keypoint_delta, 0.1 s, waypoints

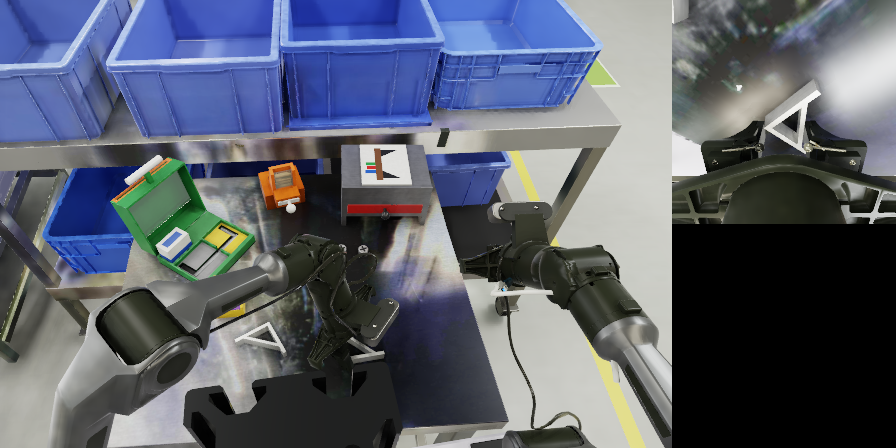R 260 576 424, -4 76 65, -100 0 -5, 20. L 33 715 337, 28 94 -20, 57 0 82, 41. Camera 739, 0 76 66, 100 0 0

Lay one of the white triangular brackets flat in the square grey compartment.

R501501500504500501495499500 L499501499479499468526500535
